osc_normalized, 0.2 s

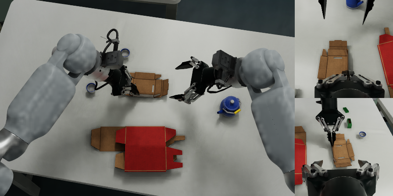R 616 -90 93, 14 68 -72, 99 -14 6, 90. L 605 15 22, 1 -50 -87, -100 0 -1, 2. Camera 104 -50 1204, 38 3 -92, 7 -100 0

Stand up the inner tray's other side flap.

[0.026, 0.019, -0.006, -0.013, 0.020, 0.046, -1.00, -0.001, -0.001, 0.000, 0.000, 0.000, -0.001, 1.00]
